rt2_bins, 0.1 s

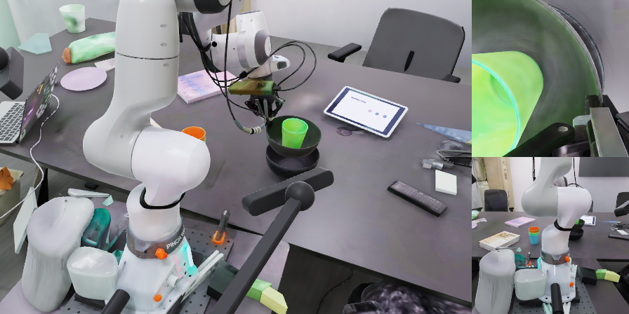R 533 -109 169, -3 -23 -97, 13 97 -23, 4. Camera -571 -378 899, 75 26 -61, 33 -95 0

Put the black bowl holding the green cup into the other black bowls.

0 128 128 128 128 128 128 255
